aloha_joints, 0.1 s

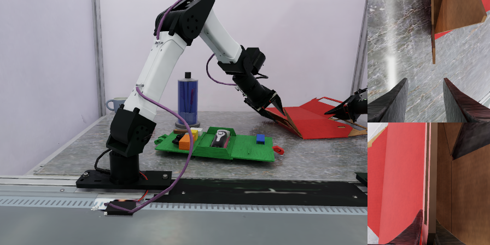R joints -25 134 75 32 -57 43, 520 -368 52, 79 57 -24, 6 -46 -89, 2. L joints -43 122 88 -11 15 -61, 349 -119 78, 31 -65 -69, 8 -71 70, 29. Camera -551 157 300, 96 4 -26, 4 -100 0
[-0.745, 2.138, 1.528, -0.187, 0.269, -1.071, 0.34, -0.432, 2.334, 1.307, 0.564, -0.995, 0.749, 0.03]

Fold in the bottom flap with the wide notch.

[-0.745, 2.138, 1.528, -0.187, 0.269, -1.071, 0.35, -0.438, 2.328, 1.282, 0.581, -0.994, 0.751, 0.00]
